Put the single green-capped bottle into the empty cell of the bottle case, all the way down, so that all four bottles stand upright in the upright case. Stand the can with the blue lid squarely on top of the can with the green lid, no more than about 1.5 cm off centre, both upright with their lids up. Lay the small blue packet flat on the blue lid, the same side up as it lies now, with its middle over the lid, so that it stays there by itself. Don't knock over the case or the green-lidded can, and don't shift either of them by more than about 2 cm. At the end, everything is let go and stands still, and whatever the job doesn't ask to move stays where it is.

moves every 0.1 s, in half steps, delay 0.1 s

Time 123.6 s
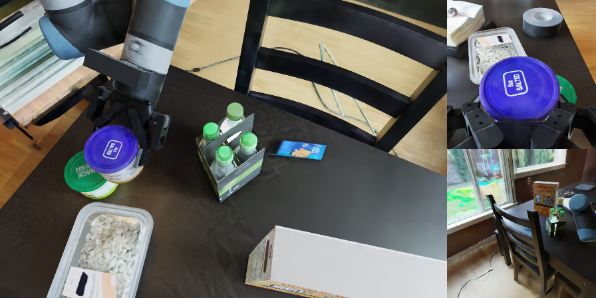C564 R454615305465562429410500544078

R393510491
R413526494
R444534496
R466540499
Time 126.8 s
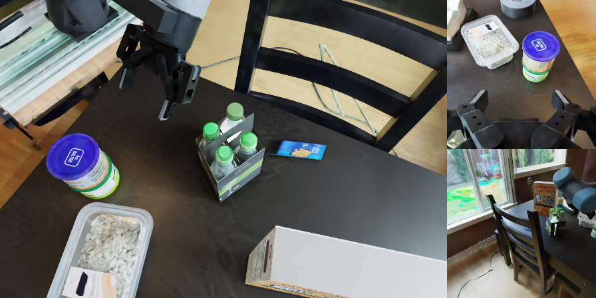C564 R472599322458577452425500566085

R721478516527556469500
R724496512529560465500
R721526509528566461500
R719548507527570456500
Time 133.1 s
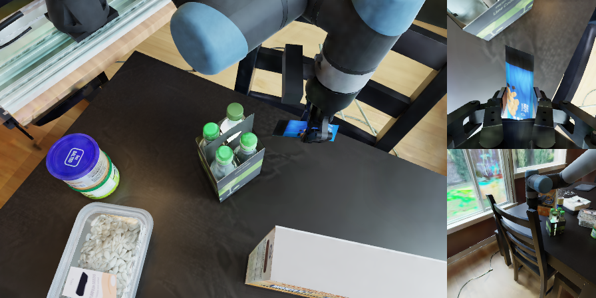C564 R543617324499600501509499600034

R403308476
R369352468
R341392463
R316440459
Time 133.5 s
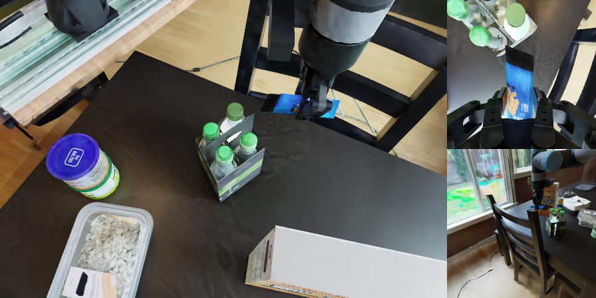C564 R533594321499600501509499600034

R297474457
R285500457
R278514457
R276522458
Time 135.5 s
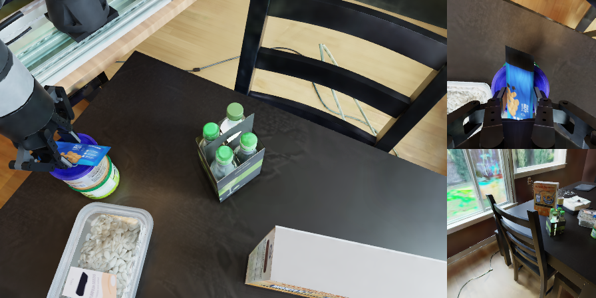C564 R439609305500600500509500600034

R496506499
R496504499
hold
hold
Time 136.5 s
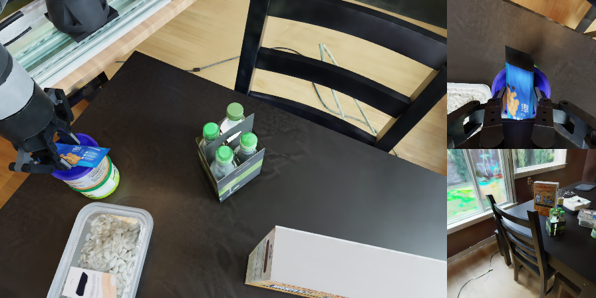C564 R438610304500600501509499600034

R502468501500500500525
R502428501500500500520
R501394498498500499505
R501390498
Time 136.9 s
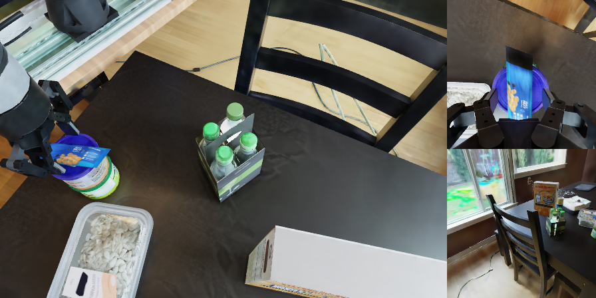C564 R438606305500600501509499600059

R501396498
R503424499
R503450499
R501470498
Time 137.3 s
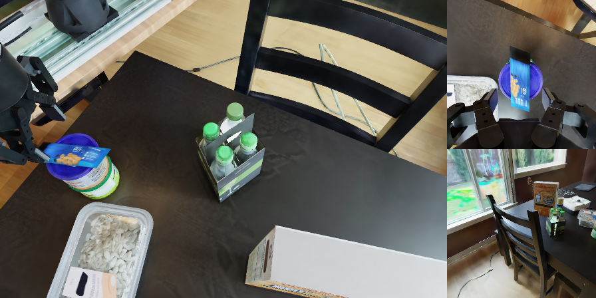C564 R438595304500600501509499600060

R501484498
R501490498
R500494500
hold
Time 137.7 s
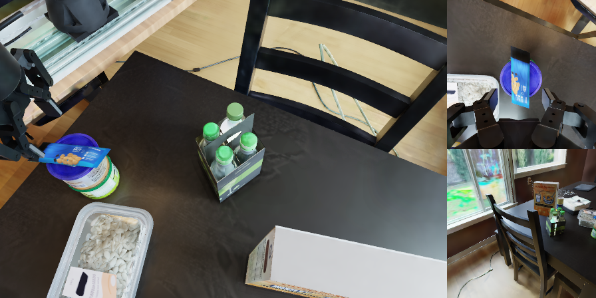C564 R438592304500600500509500600060

hold
hold
hold
hold
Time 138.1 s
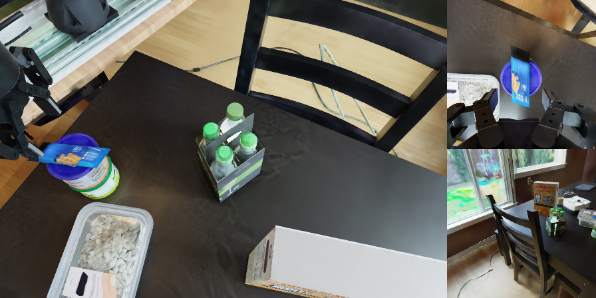C564 R439592304500600500509500600060

hold
hold
hold
hold
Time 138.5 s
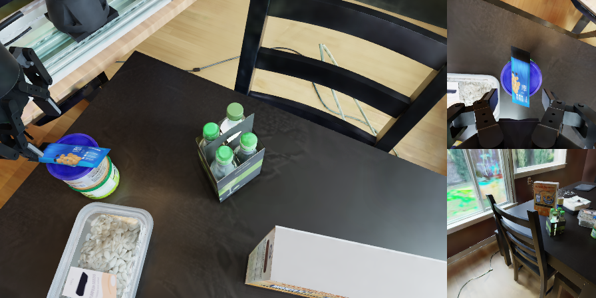C564 R438592304500600500509500600060

hold
hold
hold
hold
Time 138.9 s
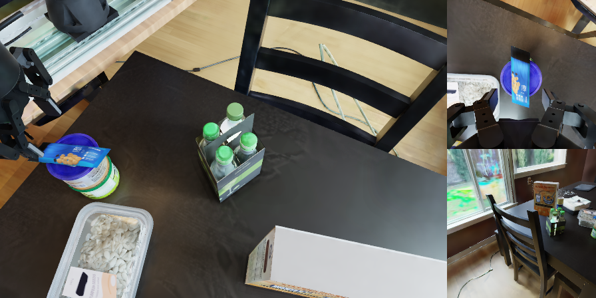C564 R438592304500600500509500600060

hold
hold
hold
hold
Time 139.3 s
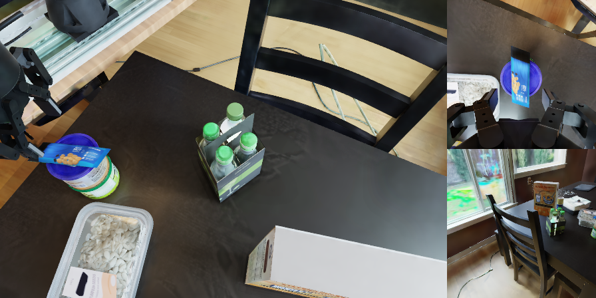C564 R438592304500600500509500600060

done
